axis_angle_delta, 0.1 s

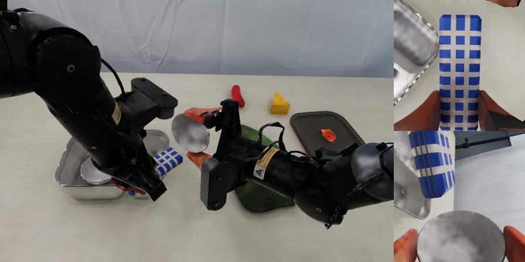R 319 -5 152, 63 75 -20, 28 2 96, 78. L 224 77 157, 14 -17 -98, -72 -69 2, 33. Camera -7 -6 485, 71 -1 -70, 1 -100 2

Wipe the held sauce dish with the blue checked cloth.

right position: 0.0 0.0 0.0; gripper: 6.5
left position: 0.7 -0.5 0.6; rotation: -0.10 -0.98 0.14 1.3; gripper: 2.0
